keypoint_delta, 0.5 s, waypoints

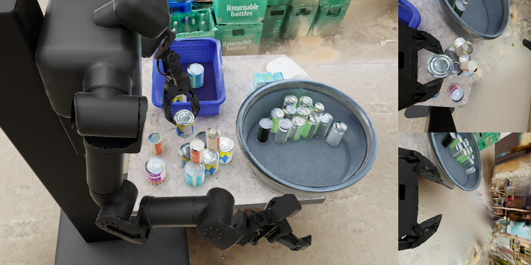R 309 1016 409, 76 57 32, 38 1 -92, 95. L -54 1059 806, 20 85 -49, -92 -1 -39, 72. Camera 1222, 0 81 58, 100 0 0

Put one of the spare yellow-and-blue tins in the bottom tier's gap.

L501547499511499503491498494
